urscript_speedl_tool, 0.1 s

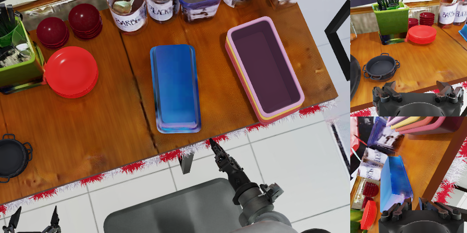R 108 1220 248, -43 39 81, 50 85 -14, 19. L -344 1119 59, -1 58 82, 100 0 2, 89. Camera 1248, 0 97 26, 100 0 0

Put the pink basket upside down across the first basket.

speedl(in_tool([0.138, 0.098, -0.085, -0.17, 0.29, -1.41]), a=5) # right
rq_move(200) # right
speedl(in_tool([0.000, 0.000, 0.000, 0.00, 0.00, 0.00]), a=5) # left
rq_move(0) # left
